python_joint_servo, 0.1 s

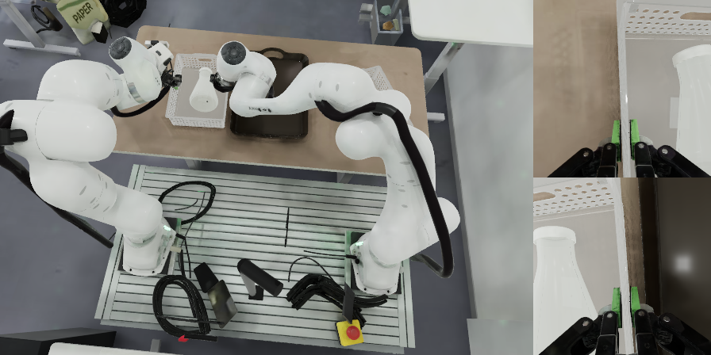R joints 33 39 22 -86 -34 139 72, 533 180 60, 34 17 -93, 2 -99 -17, 9. L joints -13 -6 11 -148 -22 162 16, 517 382 60, 35 -15 -93, 2 -98 17, 9. Camera -240 -9 1137, 37 1 -93, 8 -100 2
right.servo_j([0.572, 0.676, 0.387, -1.497, -0.589, 2.425, 1.258])
right.gripper.move(0.009)
left.servo_j([-0.234, -0.112, 0.189, -2.591, -0.390, 2.824, 0.277])
left.gripper.move(0.009)

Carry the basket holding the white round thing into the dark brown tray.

right.servo_j([0.561, 0.636, 0.399, -1.503, -0.564, 2.397, 1.236])
right.gripper.move(0.000)
left.servo_j([-0.211, -0.167, 0.171, -2.580, -0.311, 2.764, 0.200])
left.gripper.move(0.000)
